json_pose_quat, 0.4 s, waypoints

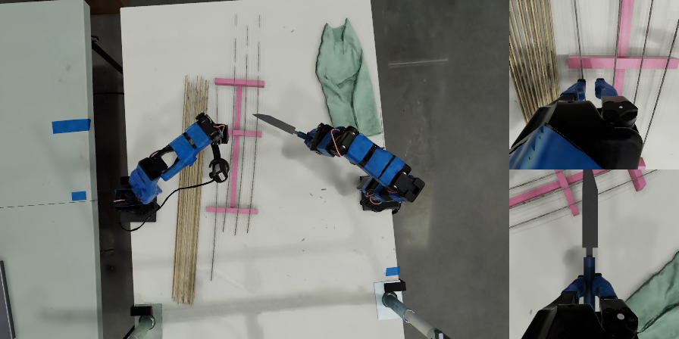R 149 -133 110, 18 24 -95, 89 -45 6, 15. L 159 104 46, 1 -3 -100, -6 -100 3, 18. Camera 27 24 809, 6 -1 -100, -2 -100 1
{"right": {"position": [0.149, -0.133, 0.110], "rotation": [0.056, -0.838, -0.523, -0.143], "gripper": 0.015}, "left": {"position": [0.159, 0.104, 0.046], "rotation": [0.014, 0.999, -0.028, 0.007], "gripper": 0.018}}

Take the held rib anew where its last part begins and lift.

{"right": {"gripper": 0.000}, "left": {"position": [0.159, 0.114, 0.023], "rotation": [0.001, 1.000, -0.011, -0.003], "gripper": 0.019}}
